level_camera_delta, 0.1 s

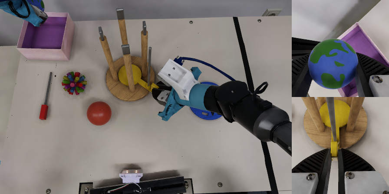R 40 554 220, -55 74 40, 59 0 81, 10. L -324 468 438, 0 84 55, 74 37 -56, 54. Camera 622, 1 94 33, 100 -1 0

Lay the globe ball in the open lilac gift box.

R499508497499499500490 L492519502499501503459
